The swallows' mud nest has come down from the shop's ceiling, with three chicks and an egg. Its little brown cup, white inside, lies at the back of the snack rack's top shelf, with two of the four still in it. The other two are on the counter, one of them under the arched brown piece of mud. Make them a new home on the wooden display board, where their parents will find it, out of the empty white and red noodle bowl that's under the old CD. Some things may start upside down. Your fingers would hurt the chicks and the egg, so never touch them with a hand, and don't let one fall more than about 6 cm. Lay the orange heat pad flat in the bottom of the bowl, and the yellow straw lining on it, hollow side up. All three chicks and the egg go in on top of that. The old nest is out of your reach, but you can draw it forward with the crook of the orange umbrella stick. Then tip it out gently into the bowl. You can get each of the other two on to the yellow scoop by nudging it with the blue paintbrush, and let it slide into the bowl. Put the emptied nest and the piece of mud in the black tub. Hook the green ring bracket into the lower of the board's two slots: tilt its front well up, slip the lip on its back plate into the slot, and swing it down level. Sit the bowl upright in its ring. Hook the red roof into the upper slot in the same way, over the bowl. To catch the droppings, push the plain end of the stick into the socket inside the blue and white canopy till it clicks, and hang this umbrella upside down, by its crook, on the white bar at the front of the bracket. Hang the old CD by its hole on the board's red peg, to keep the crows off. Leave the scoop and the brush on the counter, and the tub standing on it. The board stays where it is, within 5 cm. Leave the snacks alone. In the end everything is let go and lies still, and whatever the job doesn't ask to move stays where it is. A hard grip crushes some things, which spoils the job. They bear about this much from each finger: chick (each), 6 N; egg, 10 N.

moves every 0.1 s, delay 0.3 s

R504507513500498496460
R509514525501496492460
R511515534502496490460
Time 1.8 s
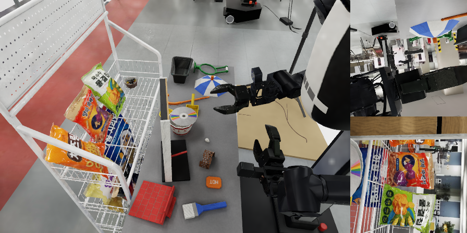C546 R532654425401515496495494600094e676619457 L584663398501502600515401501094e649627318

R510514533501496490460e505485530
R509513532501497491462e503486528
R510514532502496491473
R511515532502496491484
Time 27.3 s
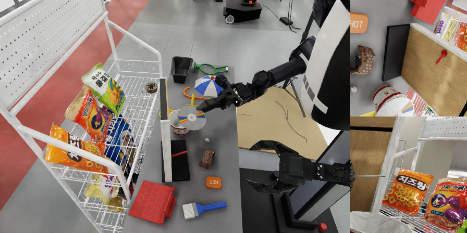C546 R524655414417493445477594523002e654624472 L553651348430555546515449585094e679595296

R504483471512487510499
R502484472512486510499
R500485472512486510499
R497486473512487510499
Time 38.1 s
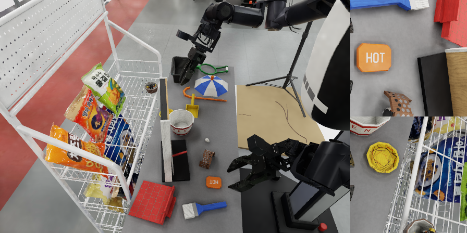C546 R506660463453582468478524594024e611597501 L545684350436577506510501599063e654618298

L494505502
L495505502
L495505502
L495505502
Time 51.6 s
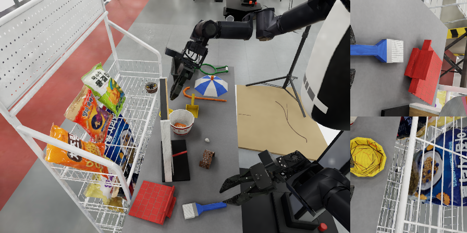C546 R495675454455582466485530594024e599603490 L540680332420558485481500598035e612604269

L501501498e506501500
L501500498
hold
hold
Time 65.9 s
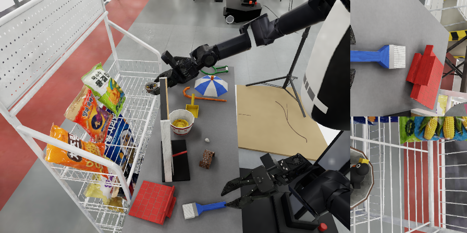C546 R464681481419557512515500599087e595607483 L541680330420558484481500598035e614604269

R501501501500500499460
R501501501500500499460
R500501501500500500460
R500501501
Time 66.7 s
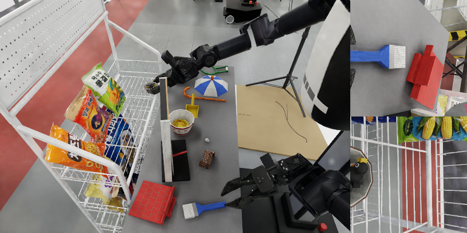C546 R464681482419557512514500599070e596607483 L541680330420558484481500598035e614604269

R505480499
R508472493
R510469486499500501490
R516478475
R518483470499500500490
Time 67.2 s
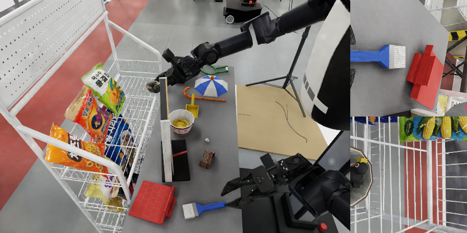C546 R467676482419558513515499599070e599606487 L541680330420558484481500598035e614604269

R515491474
R514490474499500500490
R517490475500501499490
R515491474
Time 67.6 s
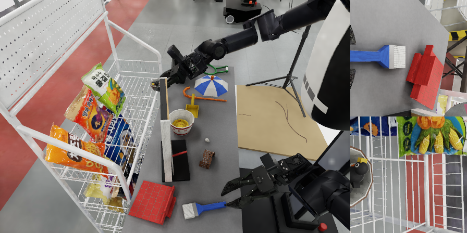C546 R474671472420559512515500599070e604606491 L541680330420558484481500598035e614604269

R515491474
R518491474499501499490
R515492475
R513491474e506509494
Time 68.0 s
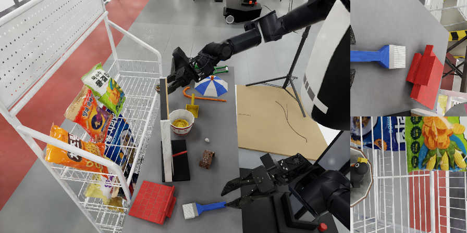C546 R481669463422560514517499599070e607608491 L541680330420558484481500598035e614604269

R516491472499501499490e506510492
R515493472
R513491473499500500490
R516492472499501499490
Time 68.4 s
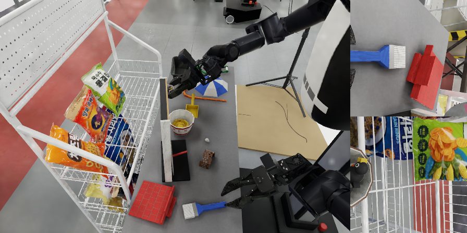C546 R489667453424563515518499598070e610610490 L541680330420558484481500598035e614604269

R514493472
R514495471499500499490
R515496470499501498490
R513497468
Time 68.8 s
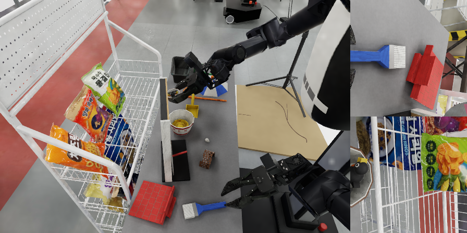C546 R495665443425564515519500598070e611613487 L541680330420558484481500598035e614604269

R508499473499500499490
R506501476500501499490
R504501476499501499490
R503501482
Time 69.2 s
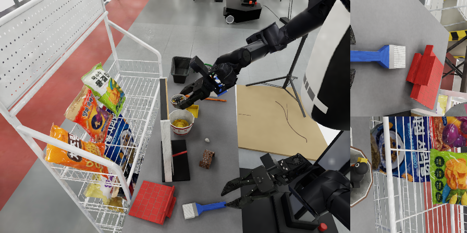C546 R501665434427566516521500598070e611616482 L541680330420558484481500598035e614604269

R501500489
R500500491
R499501492500501500490
R499501491e500507488
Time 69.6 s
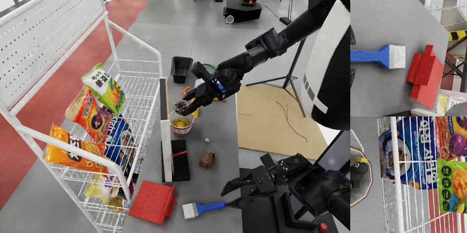C546 R503666426428567516521500598070e609619477 L541680330420558484481500598035e614604269

R498500492e501506489
R499500493499501499490
R499500494
R498499494
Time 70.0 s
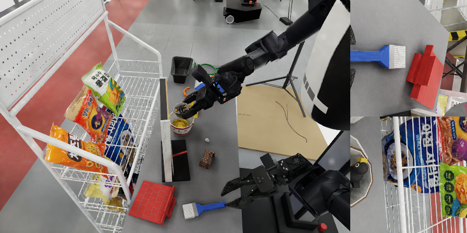C546 R503667422428568516522500598070e609621474 L541680330420558484481500598035e614604269

R498498497
R498498498
R498497499
R498497499
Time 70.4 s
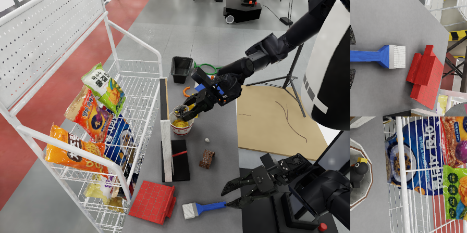C546 R503668420429569516522500598070e609622472 L541680330420558484481500598035e614604269

R498497499
R498497500
R498498500
R499498500
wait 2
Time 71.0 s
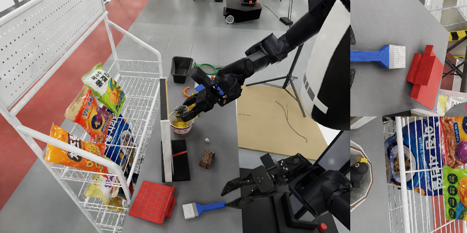C546 R503667420429569516522500597070e609622471 L541680330420558484481500598035e614604269

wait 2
R501504500498503496490
R501508500496506492490
R500511500495508488490
R500513502495510486490
R500514502494511485490
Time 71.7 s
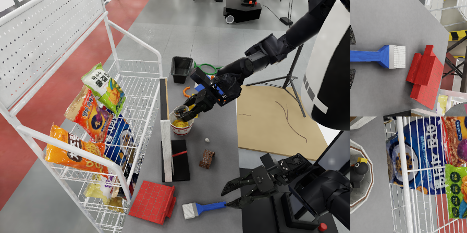C546 R504669420434573517526501596070e607622469 L541680330420558484481500598035e614604269

R501515502494511485490
R501514502494511485490
R501514501493511485490
R500511502493512487490e471478510
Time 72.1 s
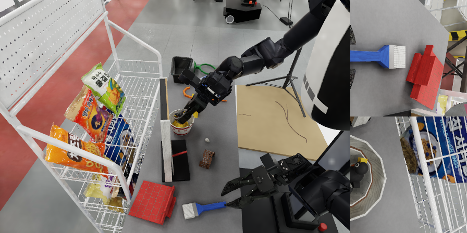C546 R505675420453586519541502591070e600622462 L541680330420558484481500598035e614604269

R500508503493513488490e468471522
R499504507495513490490
R500502502493513491490
R501502502492514490490
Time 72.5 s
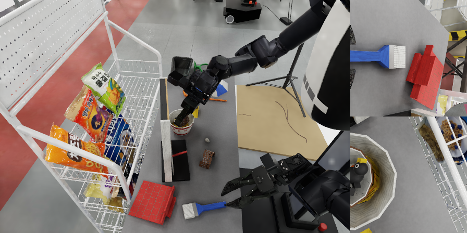C546 R506679420475596515556502583070e592617460 L541680330420558484481500598035e614604269

R501503503492515490490
R501502503492514491490
R502502501492514491490
R501500500490515492490
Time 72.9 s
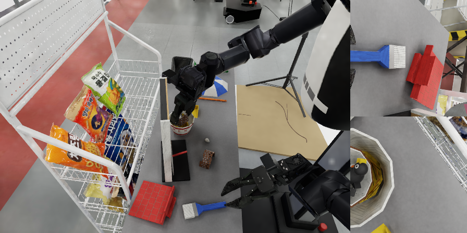C546 R506680419491599506572502569070e585610463 L541680330420558484481500598035e614604269

R499499500489515493490
R500499500488515494490e498493509
R501500499488515494490e498492512
R499499504490514495490
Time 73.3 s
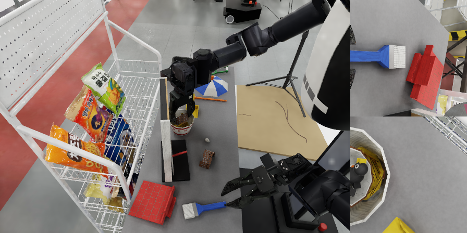C546 R507680419503600493585502553070e582607464 L541680330420558484481500598035e614604269

R500499500489514495490
R500499500488515495490
R500499501487515495490e505499513
R500499500487514497490e508499516
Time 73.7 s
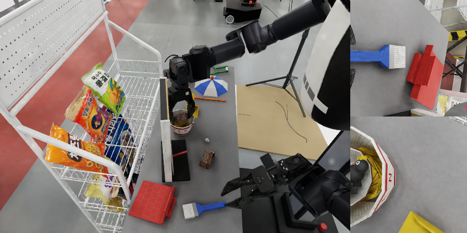C546 R507679418507597475594502534070e583606467 L541680330420558484481500598035e614604269

R499499503488513498490
R501498497486513498490
R500498499486514498490
R500498500487512499490
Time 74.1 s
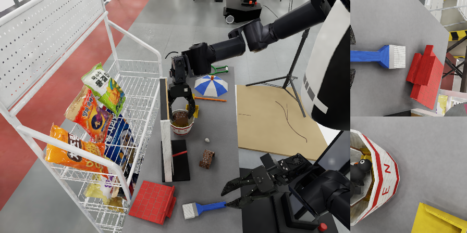C546 R507678417506590456599501515070e586608470 L541680330420558484481500598035e614604269

R500498500489509500490
R500498500490507501490e515515494
R499498499491506501490e514516490
R500498497490506500490
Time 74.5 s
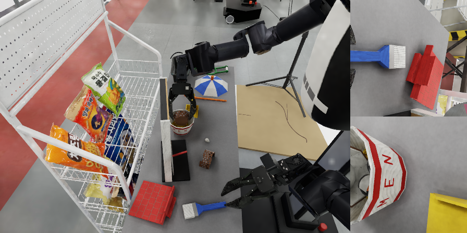C546 R507677416499580440600500498070e592612472 L541680330420558484481500598035e614604269

R499498500491506500490
R499499501490505501490
R500499500490504501490e509510490
R500499500490503501490e507510487
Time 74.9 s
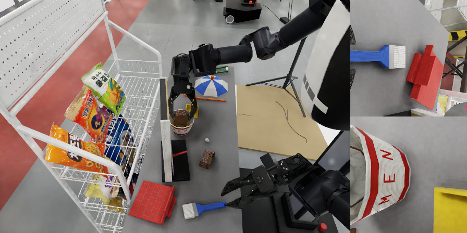C546 R506676416493572431600500490070e597616470 L541680330420558484481500598035e614604269

R500497498489502501490
R500498501490502501490
R500499501490501501490
R500499499490501501490
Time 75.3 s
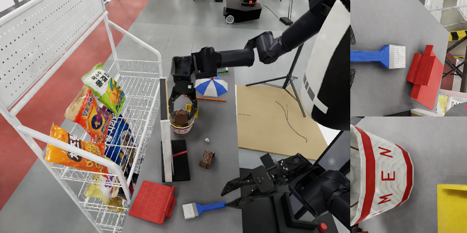C546 R506675415489561422599501487070e599619467 L541680330420558484481500598035e614604269

R500499500490501501490e497503487
R499499500494501501490e498503489
hold
R499500502
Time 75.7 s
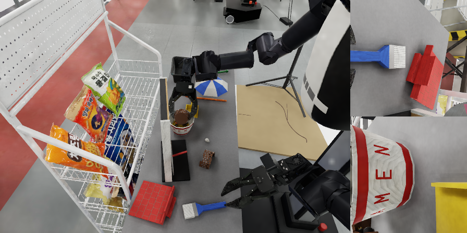C546 R507674415488550414599501487070e599619466 L541680330420558484481500598035e614604269

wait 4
R500494501505500499490
R500487501509499499490
R500476501514498499490
R502473501517498498490
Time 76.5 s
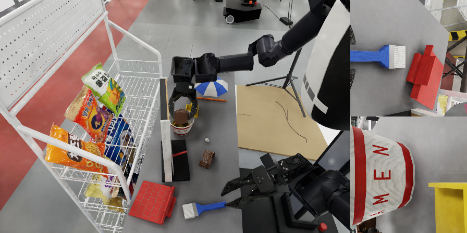C546 R506674415487550415599499485070e599620465 L541680330420558484481500598035e614604269

R499477507518496502490
R498485513518494504490
R498495521518493505490
R497498522517493506490e495483525
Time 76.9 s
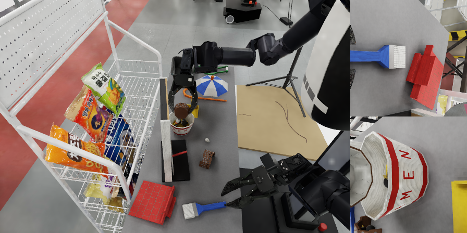C546 R506665417489568428599502487070e600619468 L541680330420558484481500598035e614604269

R497500524517493506490e495481528
R497500526518493506490
R497500526518492506490
R498500527517492506490
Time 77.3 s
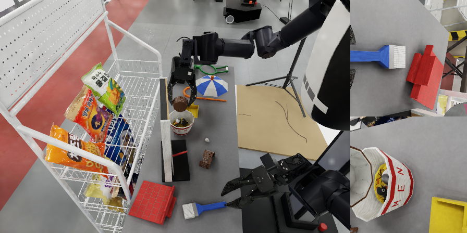C546 R505664428489583445599511497070e598614475 L541680330420558484481500598035e614604269

R498500531517492505490e496479523
R499500533517491504490e496475524
R498499537518491504490
R498500536517492503490
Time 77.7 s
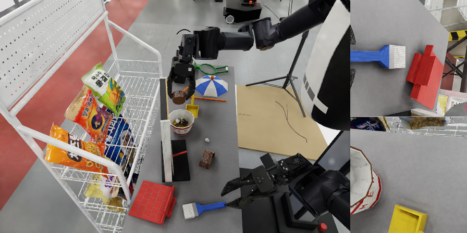C546 R503664439486593465598519511070e597608483 L541680330420558484481500598035e614604269

R500501523510495501490
R500500524510495501490e497483513
R500501532513493501490e498479515
R499499530512494501490
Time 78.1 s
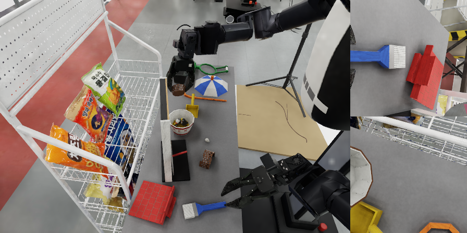C546 R502664452484597484595520525070e596600490 L541680330420558484481500598035e614604269

R499500528511495501490
R500501533512494500490
R501501534511494500490
R500500534511494500490e500483510
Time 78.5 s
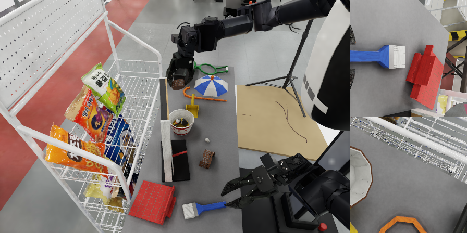C546 R502664464483599498592517536070e595595494 L541680330420558484481500598035e614604269

R500500536512494500490e499482510
R500499534512495500490
R501500534511494500490
R501501535511493499490
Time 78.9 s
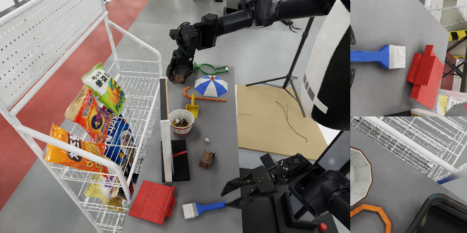C546 R502664478482598513588510546070e596591497 L541680330420558484481500598035e614604269

R501500538512494499490
R501500536511494499490
R503501537510493499490
R503500540510493498490
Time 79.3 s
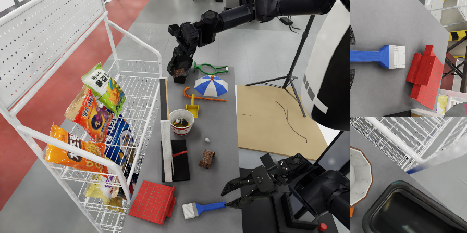C546 R502664492481595526583502555070e597586500 L541680330420558484481500598035e614604269

R502500526506496498490
R502500524505496498490
R504501531506493498490
R506501541508493497490
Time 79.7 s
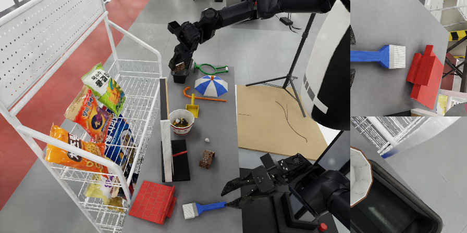C546 R503664505480591535578493562070e598584502 L541680330420558484481500598035e614604269

R504500527505496497490
R504500523503496497490
R504501526503494496490
R506501531504495496490
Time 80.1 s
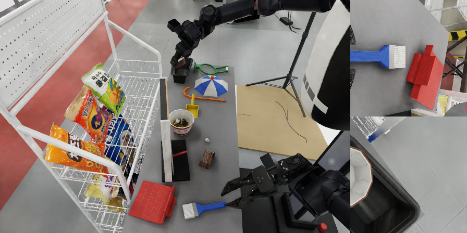C546 R504665517480589541572485568070e598581503 L541680330420558484481500598035e614604269

R504500525503496497490
R503500517502497498490
R503500514502498498490
R503500512502498498490
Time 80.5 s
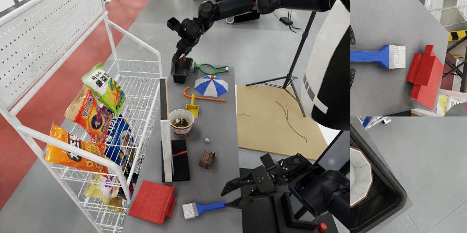C546 R506665526480589542565480573070e597579503 L541680330420558484481500598035e614604269

R502500511502498499490
R501500509501498499490
R502500509501498498490
R501500510
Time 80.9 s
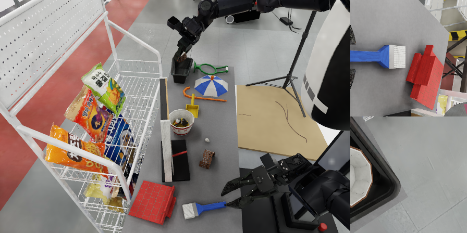C546 R507665530481588543563477574070e596578503 L541680330420558484481500598035e614604269

R500500507501498499490
R501500506
R500500503
hold
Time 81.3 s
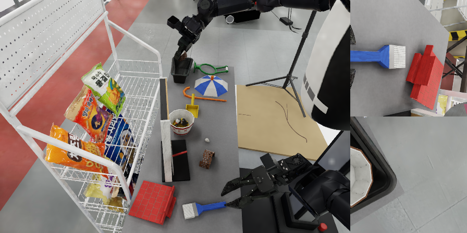C546 R507666534481588543560476576070e596577503 L541680330420558484481500598035e614604269

hold
hold
hold
R501508501
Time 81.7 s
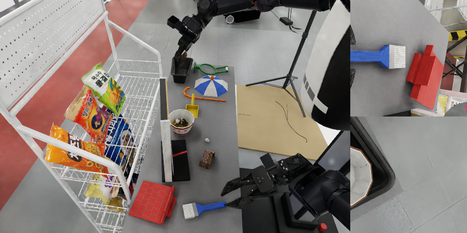C546 R507665534481588544560475576070e595578503 L541680330420558484481500598035e614604269

R501516502
R503525502
R502528501
R502519501
R502515501
R501515502
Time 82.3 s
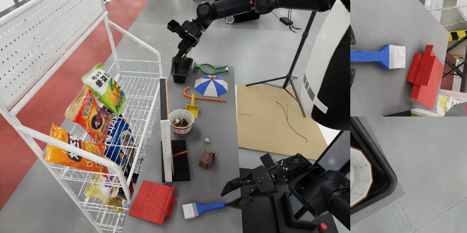C546 R507674535481588544560475576070e594580501 L541680330420558484481500598035e614604269

R502517500
R502513501
R501510501
R501509501
